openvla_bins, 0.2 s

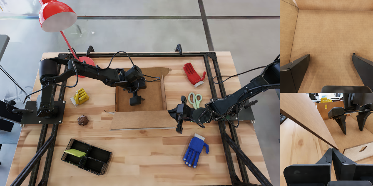R 133 100 784, -87 -2 49, 25 -88 40, 0. L 12 -2 897, 57 31 76, 5 91 -40, 75. Camera 834, 1 -40 -92

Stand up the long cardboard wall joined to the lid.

128 125 129 128 128 128 0 128 128 128 128 128 128 242
